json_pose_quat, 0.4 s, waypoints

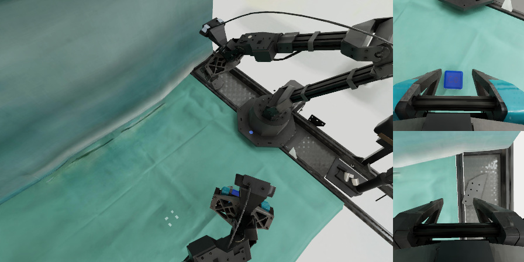R 250 -436 101, 50 1 -87, -3 -100 -3, 56. L -111 -199 66, 34 -61 -72, -89 -46 -2, 56. Camera -119 -17 689, 34 -31 -89, -68 -74 0
{"right": {"position": [0.250, -0.436, 0.101], "rotation": [0.013, -0.966, 0.019, -0.258], "gripper": 0.056}, "left": {"position": [-0.111, -0.199, 0.066], "rotation": [0.186, 0.791, -0.483, 0.326], "gripper": 0.056}}

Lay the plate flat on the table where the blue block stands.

{"right": {"position": [0.254, -0.472, 0.092], "rotation": [-0.016, -0.970, 0.103, -0.221]}, "left": {"position": [-0.112, -0.200, 0.071], "rotation": [0.189, 0.791, -0.481, 0.328]}}
